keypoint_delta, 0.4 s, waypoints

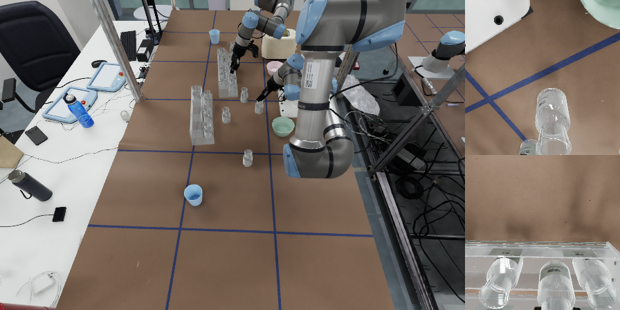R -14 869 1241, -34 94 -2, 6 0 -100, 36. L 147 886 1019, -42 87 27, -54 0 -84, 58. Camera 1000, -1 82 58, 100 1 0

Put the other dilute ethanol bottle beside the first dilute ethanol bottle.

R501536500502501469498500531 L497531501503500503498500496
